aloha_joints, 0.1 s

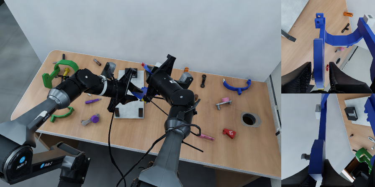R joints -11 58 -39 71 41 45, 298 -60 258, 77 51 -39, -59 36 -72, 10. L joints -15 63 -40 -49 45 -36, 240 -24 189, 40 -64 -65, 59 -36 72, 28. Camera -178 -117 807, 56 11 -82, 20 -98 1
[-0.270, 1.106, -0.705, -0.850, 0.780, -0.634, 0.31, -0.196, 1.019, -0.684, 1.231, 0.717, 0.792, 0.11]

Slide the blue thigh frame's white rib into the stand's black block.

[-0.310, 1.144, -0.689, -0.876, 0.704, -0.616, 0.29, -0.196, 1.018, -0.684, 1.231, 0.717, 0.793, 0.00]
